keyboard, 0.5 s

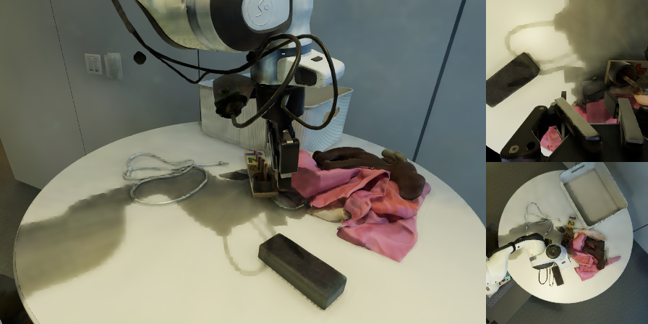R 75 251 466, 10 99 6, -11 -5 99, 60. Camera 343, 1 44 90, 100 -3 0

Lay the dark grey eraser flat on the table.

> d12 f5 s65 i1 e29 j4 x1
